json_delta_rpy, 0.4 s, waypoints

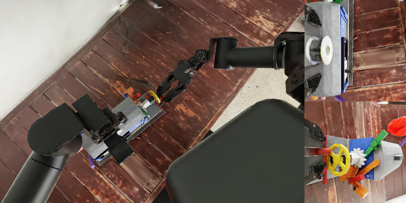R 318 -177 93, 13 85 -50, 99 -15 -1, 14. L 347 71 249, 0 0 -100, 15 99 0, 54. Camera 180 48 953, 18 -20 -96, -75 -66 0

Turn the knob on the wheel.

{"right": {"position": {"x": 17.1, "y": -3.2, "z": -4.3}, "rotation": {"roll": -0.1, "pitch": -0.2, "yaw": -0.1}, "grip": 0.00}, "left": {"position": {"x": -0.2, "y": 0.0, "z": -0.1}, "grip": 0.17}}
